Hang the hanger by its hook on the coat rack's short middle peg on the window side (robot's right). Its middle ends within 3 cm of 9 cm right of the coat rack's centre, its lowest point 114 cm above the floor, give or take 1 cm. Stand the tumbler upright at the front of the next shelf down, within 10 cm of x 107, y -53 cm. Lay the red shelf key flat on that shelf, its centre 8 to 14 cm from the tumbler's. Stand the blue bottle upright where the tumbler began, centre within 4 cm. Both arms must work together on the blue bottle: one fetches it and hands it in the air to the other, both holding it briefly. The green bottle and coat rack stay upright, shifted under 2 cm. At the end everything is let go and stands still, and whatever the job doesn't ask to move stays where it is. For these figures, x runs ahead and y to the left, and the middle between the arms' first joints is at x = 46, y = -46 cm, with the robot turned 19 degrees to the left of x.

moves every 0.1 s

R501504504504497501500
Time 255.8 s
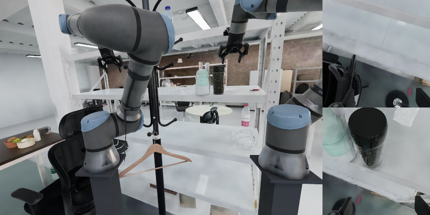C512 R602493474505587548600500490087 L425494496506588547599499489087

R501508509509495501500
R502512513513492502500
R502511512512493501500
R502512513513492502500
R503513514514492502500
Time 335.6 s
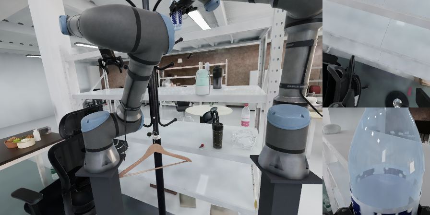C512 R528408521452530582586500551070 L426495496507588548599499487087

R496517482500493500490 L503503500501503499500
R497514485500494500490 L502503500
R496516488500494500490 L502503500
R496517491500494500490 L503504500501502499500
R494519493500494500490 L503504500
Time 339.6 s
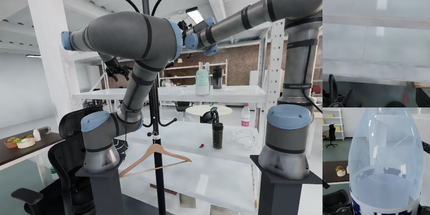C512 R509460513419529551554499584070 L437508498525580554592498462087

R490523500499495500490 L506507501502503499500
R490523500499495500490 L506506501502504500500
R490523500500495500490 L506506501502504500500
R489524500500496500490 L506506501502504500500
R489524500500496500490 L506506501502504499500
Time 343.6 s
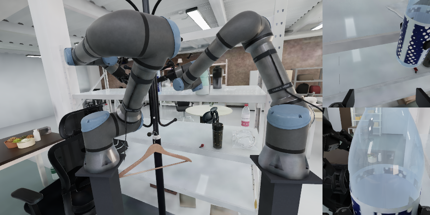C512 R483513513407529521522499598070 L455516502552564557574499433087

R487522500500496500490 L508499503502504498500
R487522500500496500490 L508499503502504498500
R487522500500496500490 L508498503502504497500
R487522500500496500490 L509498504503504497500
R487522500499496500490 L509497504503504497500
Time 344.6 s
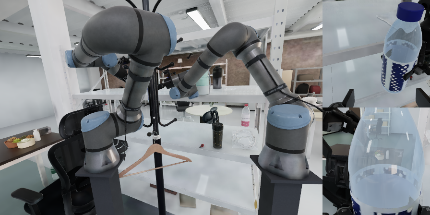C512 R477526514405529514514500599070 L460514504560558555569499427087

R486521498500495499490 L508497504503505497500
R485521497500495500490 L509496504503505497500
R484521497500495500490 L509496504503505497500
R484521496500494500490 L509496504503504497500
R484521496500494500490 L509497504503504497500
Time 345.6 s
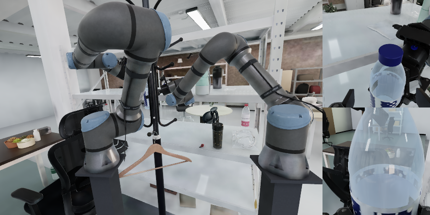C512 R469537512404529503503499600070 L465513506568551553562499421087

R487508491499495500490 L506498503502503498500
R487507492499496499490 L505498502502503498500
R488507492499496499490 L504498502501502498500
R489506493500496499490 L504498502501502498500
R490506493500496500490 L504498502
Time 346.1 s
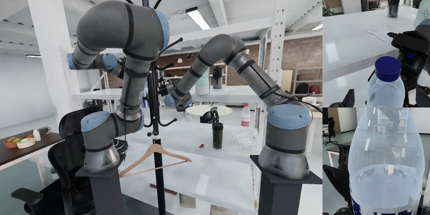C512 R466539509405530499499500600070 L467512507570549552560499420087

R491505494500496500490 L503498502501502499500
R492505494500497500490 L503499502
R492504495 L502499502
R493504495500498500490 L502499502501501499500
R493504496 L502498502
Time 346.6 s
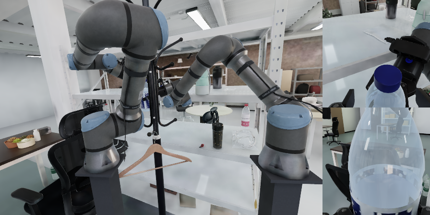C512 R464540508405530496496499600070 L468512507571548551558499419087

R494503496500498500490 L502498501
R494503497 L502499501501501499500
R495503497500498500490
R495503497 L501500501
R495503497499498499490 L501500501
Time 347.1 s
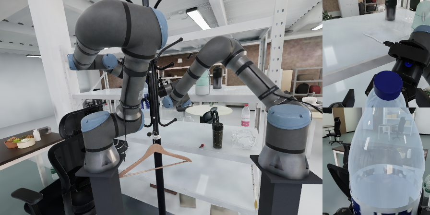C512 R462540507405529495494499600070 L468511507572547551558500418087

R495503497 L502500501500501499500
R495503497
R495503497500498500490
R496503497 L501499501
R496503497 L501499501501501500500
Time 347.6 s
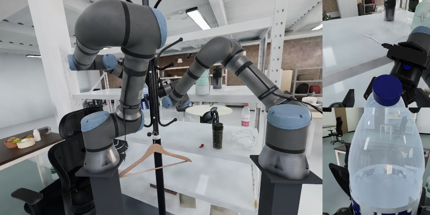C512 R461541506405530493493500600070 L469512508573546551557500418087

R496503497500498500490
R496502497 L501499501
R496502498
R497502499
R498502499
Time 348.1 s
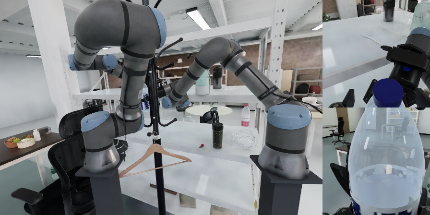C512 R461541506405530492491499600070 L469511508573546550556500417087

R498501499
R498501499
R498501499
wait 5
L501500499
L501500498
L502500497
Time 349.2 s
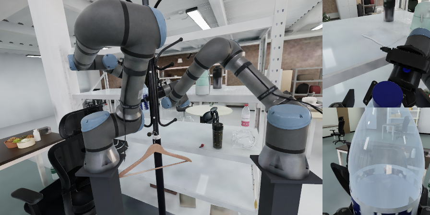C512 R460541505405530492491500600070 L469511508573546550557500417087

L502500497
L501500498
hold
L500500499500500499460
L500500500500500499460
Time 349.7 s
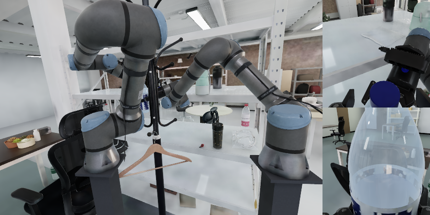C512 R460541505405530492491500600070 L469511507573546550556500417087

L500500500500500499460
hold
L500500500500500500460
L500500500500500500460
L500500500500500500460
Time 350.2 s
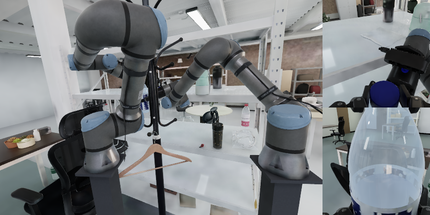C512 R460541505405530492491500600070 L469511507574545550556500417043

L500500500500500500460
L500500500500500500461
L500500500500500500461
L500500500500500500461
hold
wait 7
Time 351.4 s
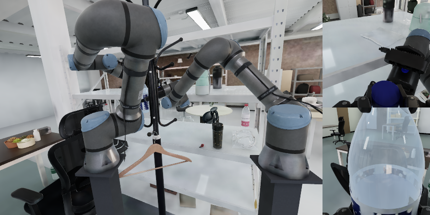C512 R460542505405530492491500600070 L469511507574545550556500417038

R500500501500500500517
R500500501500500500517 L500499500
R500500501500500500517 L500496500
R500500500500500500517 L500494500
R500500500500500500514 L500492500
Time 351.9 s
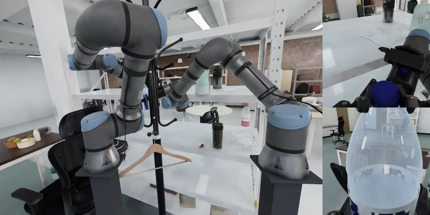C512 R460541506405530492491500600087 L469511507574545550557500418038

L500491500
L500491500
L500491500
L500491500
L500492500
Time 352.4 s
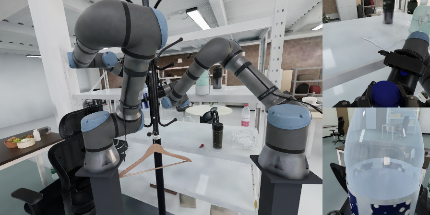C512 R460541506405530492491500600087 L470508507574545550557500417038

L500493500
L500493500
L500494501
L500494501
L500494501
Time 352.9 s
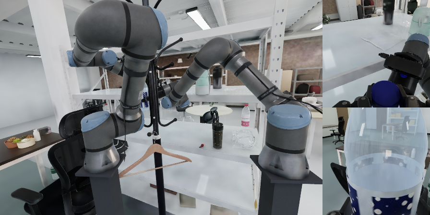C512 R460541505405530492491500600087 L469507507574545550557500418038

L500495500
L500495500
L500495500
L500495500
L500494500
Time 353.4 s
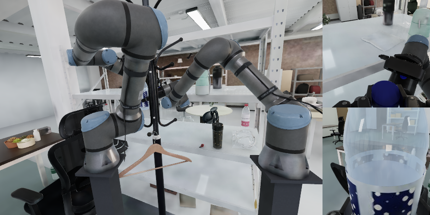C512 R460541505405530492491500600087 L470506507574545550557500418038

L500494500
L500495500
L500496500
L500497500
L500498500
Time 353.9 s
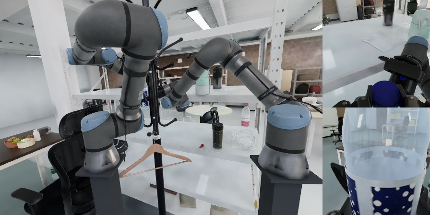C512 R460541505405530492491500600087 L470505507574545550556500417038

hold
R501500500500500500460
R501500500500500500460
R500500500500500500460
hold
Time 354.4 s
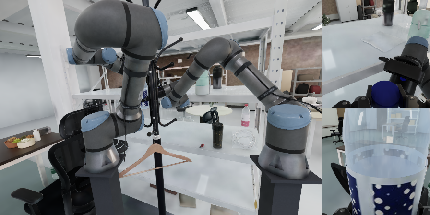C512 R460542505405530492491500600072 L469504507574545550556500417038

R500500501500500500460
R500500501500500500460
R500500501500500500460
R500500501500500500460
hold
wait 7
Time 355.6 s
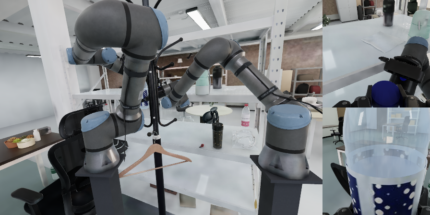C512 R460541505405530491491500600070 L469504507574545551557500418038

L500501500499500500540
L500501500499500501540
L500501500499500501540
L500501500500500501540
L500500500500500500540
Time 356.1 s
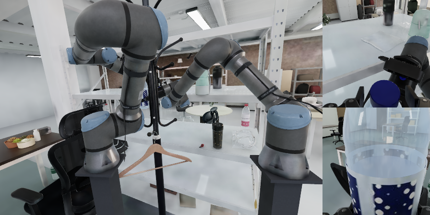C512 R460541506405530492491500600070 L470504507574545550557500418062

L499500500500500500525
L500500500500500500510
L500501500500500500509
hold
hold
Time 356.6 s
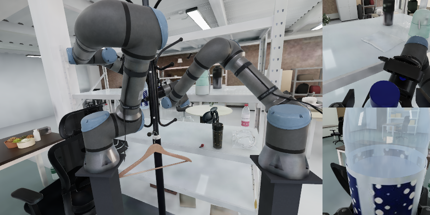C512 R460542506405530492491500600070 L470504507573545550557500418087

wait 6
R506498500500502500490
R512496501500503500490
R517495501500505500490
R521491502500505500490
R523491503500506500490
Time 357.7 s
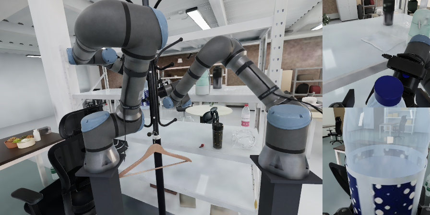C512 R463541506405530494494500600070 L470504507573545550557500418087

R524491503500506500490
R525491503500506501490
R523491503500506501490
R523491501500506501490 L499500500
R523491499500506500490
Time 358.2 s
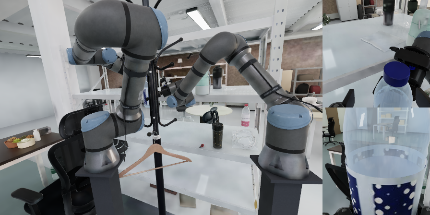C512 R470539506405530500500500600070 L470504507573545550557500418087

R523490496500506500490
R524490495500505500490 L498500500
R524490494500505500490
R524490494501505500490 L498501499499500501500
R524491494501505500490
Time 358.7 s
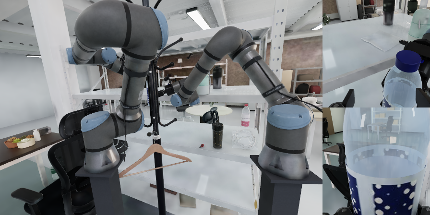C512 R477537505405530505506500600070 L469505507573546550557500418087

R524491494501505500490 L499501499
R519492495500504500490
R519492495500504501490 L499501500
R519492495500504501490 L499502500
R521492495500504501490 L498502499499499501500
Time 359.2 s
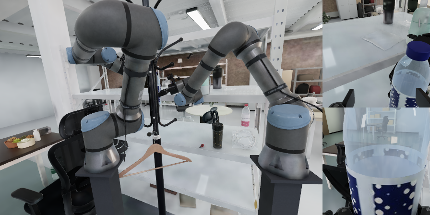C512 R483535503405530510510500599070 L469505507573547550557500418087

R522491494500505500490 L498502499
R523491494500505500490 L498502499
R523491494500505500490 L498502499
R524491494501505500490 L498502499500499501500
R524491493501505500490 L498502499
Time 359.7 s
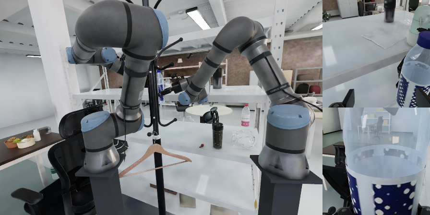C512 R490533501406530514515500599070 L468505507572548550557500418087

R521492494501504500490 L498502499500499501500
R521492495500504500490 L498502499499499502500
R521492495500504500490 L498502499
R522492496500505500490 L498503498
R523492496500505501490 L498502498
